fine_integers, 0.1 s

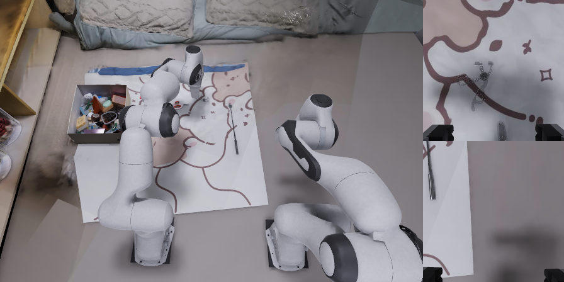R 322 -302 310, -2 -2 -100, 3 -100 2, 78. L 739 147 142, 3 -2 -100, -100 0 -3, 62. Camera -174 48 1219, 47 0 -88, 3 -100 1
32168,-30210,31037,31222,401,-280,7800,73898,14721,14210,-22205,22113,-461,6191

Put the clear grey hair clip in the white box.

32167,-30213,31035,31222,399,-281,7800,75723,9968,10285,-22376,21854,-443,6153
